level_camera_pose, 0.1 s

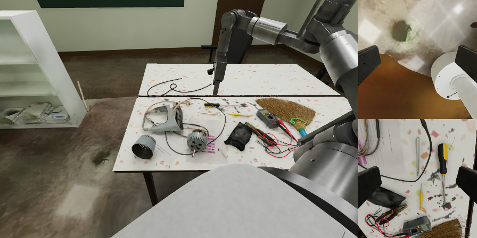R 201 436 740, 0 100 0, 16 0 99, 93. L -635 576 75, 0 100 2, 81 -1 59, 94. Base. Head -36 42. Camera 626, 0 67 74, 100 -1 0
R550609435500600500516500599093 L341644269500600502581499559094 B500500500 E500500

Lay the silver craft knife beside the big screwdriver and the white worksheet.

done
